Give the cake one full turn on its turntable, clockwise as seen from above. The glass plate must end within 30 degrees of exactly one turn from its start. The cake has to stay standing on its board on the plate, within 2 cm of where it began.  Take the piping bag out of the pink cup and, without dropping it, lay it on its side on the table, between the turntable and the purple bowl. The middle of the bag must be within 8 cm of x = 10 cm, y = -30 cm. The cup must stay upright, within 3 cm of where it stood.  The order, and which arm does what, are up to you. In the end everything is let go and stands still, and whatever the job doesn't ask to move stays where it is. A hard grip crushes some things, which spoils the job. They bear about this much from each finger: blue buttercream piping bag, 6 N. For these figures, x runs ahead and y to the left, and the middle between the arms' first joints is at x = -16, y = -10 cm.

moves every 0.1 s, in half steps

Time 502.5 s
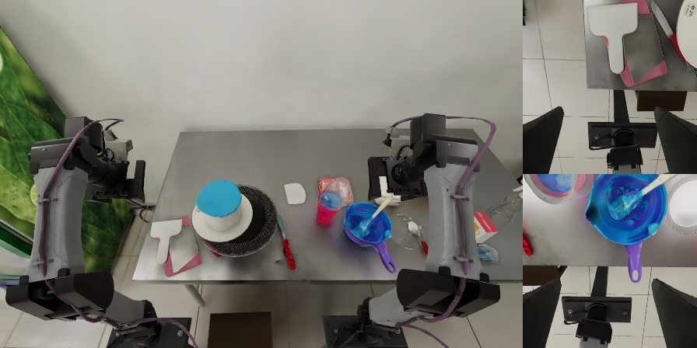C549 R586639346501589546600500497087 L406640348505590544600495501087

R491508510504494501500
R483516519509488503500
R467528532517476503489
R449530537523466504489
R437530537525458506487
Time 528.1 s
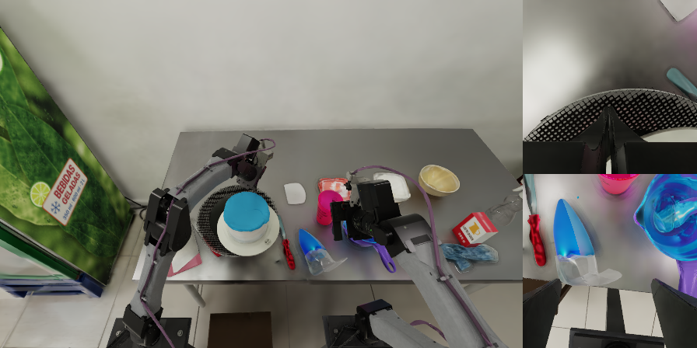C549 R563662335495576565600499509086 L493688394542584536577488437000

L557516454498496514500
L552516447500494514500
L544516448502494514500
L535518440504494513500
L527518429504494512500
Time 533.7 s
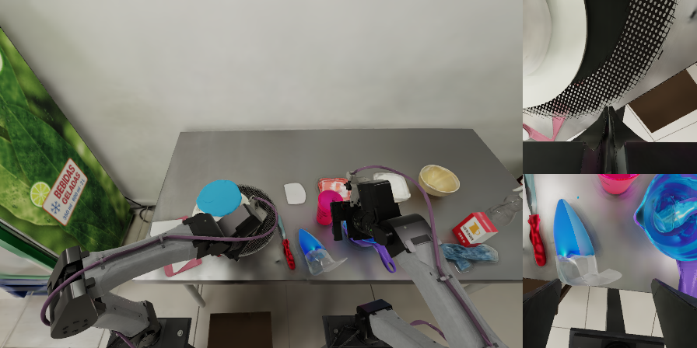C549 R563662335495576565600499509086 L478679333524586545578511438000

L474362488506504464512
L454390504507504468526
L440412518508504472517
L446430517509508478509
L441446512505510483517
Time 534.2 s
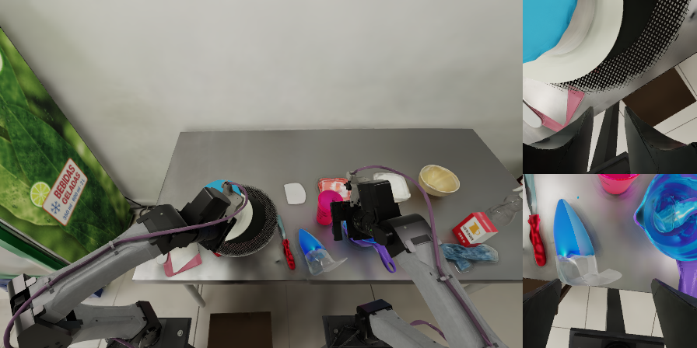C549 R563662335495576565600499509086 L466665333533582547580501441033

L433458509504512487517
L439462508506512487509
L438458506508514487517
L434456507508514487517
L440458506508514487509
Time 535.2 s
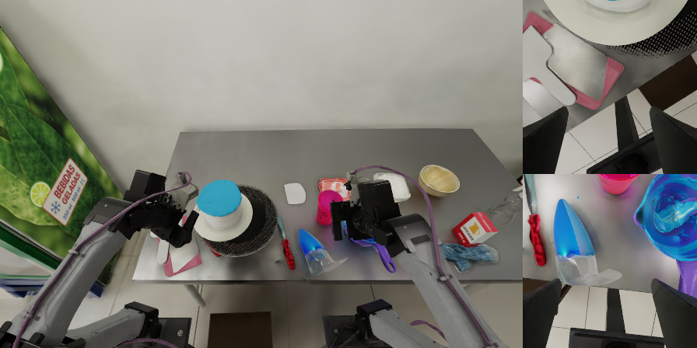C549 R563662335495576565600499509086 L438664338536584540581493441078

L489450506518514489509
L491450508518512489509
L491448510519510491505
L491448510519510491500
L492446512521510490500
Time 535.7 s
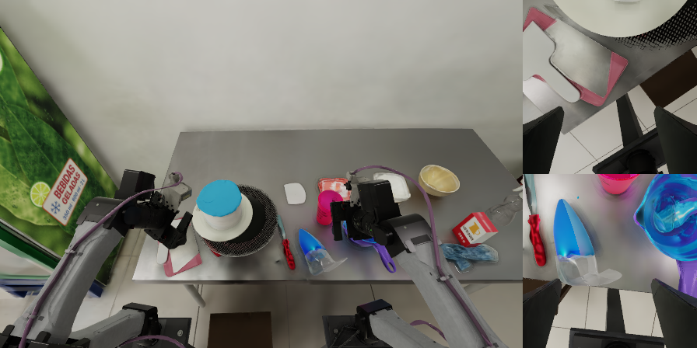C549 R563662335495576565600499509086 L434665337539584538579491440087

L492444513521508492500
L498444512521508492500
L502444514521508492500
L506446513519506493500
L506448513519506493500
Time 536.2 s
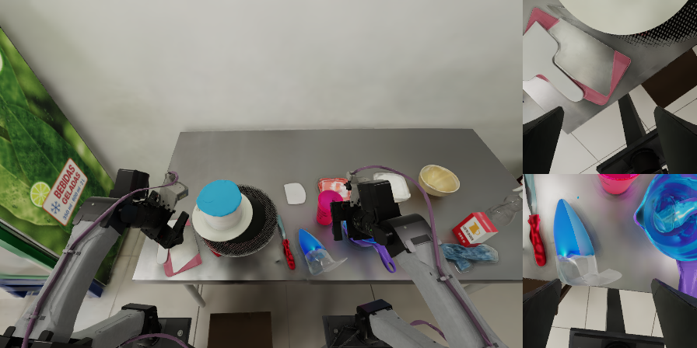C549 R563662335495576565600499509086 L433664338540583538578491439087

L506448511519506493500
L506448511519504493500
L506456509517504495500
L505470503512502496500
L502482502508502497500
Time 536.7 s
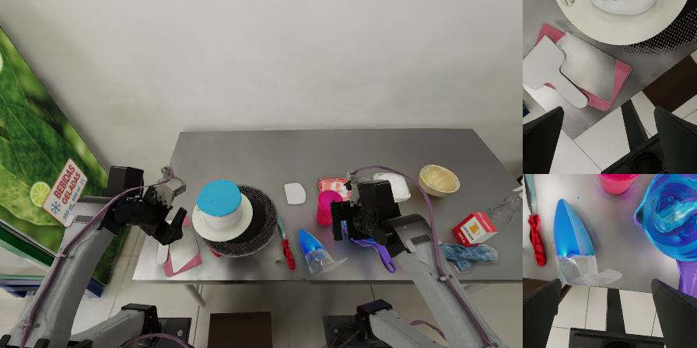C549 R563662335495576565600499509086 L433659339543579543577493436087

L500492500
hold
hold
hold
hold
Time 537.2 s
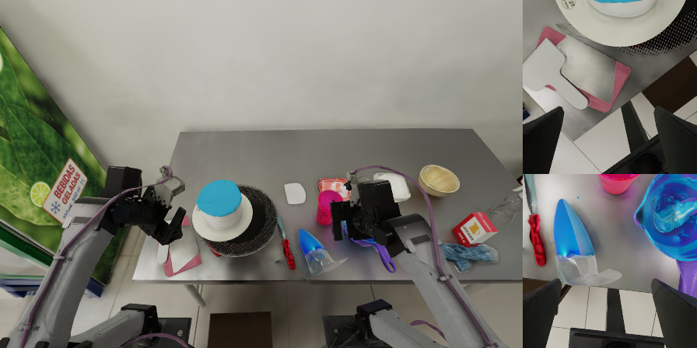C549 R563662335495576565600499509086 L433658339544578544576493436087

hold
hold
hold
hold
hold
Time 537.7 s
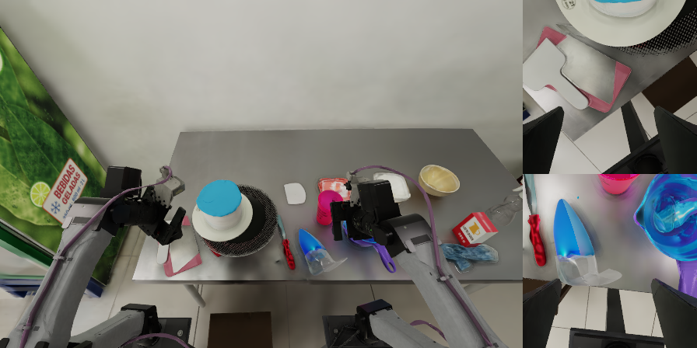C549 R563662335495576565600499509086 L433658339544578544577493436087

hold
hold
hold
hold
hold
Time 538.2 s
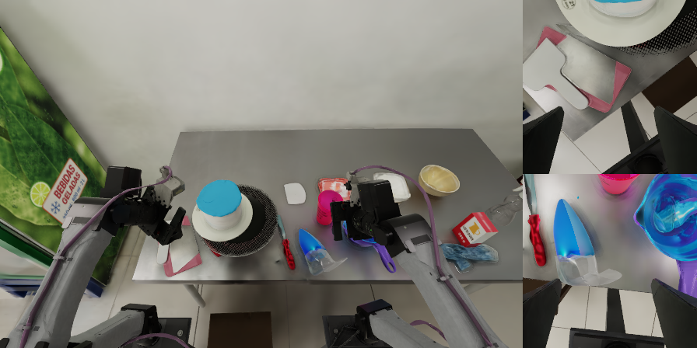C549 R563662335495576565600499509086 L433658339544578544577493436087

done
